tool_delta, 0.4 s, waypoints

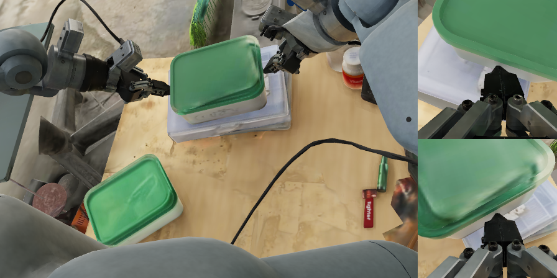R -107 678 524, -64 73 24, 41 5 91, 0. L -294 683 520, 65 74 13, 34 -13 -93, 0. Camera 830, -27 83 49, 95 31 0

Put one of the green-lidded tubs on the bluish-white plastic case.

R516516541504503498500 L500470515499503501500
